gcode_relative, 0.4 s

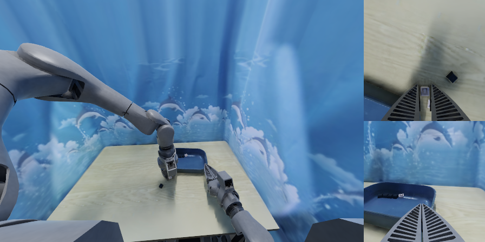R 270 -110 62, 94 22 -26, 23 -97 0, 0. L 235 99 18, 0 0 -100, -34 94 0, 22. Base. Camera -120 24 602, 86 1 -51, 0 -100 -1

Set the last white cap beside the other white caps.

T2 G91 G1 X-4.7 Y0.5 Z45.2 A0.2 B0.7 C0.0 S21.4
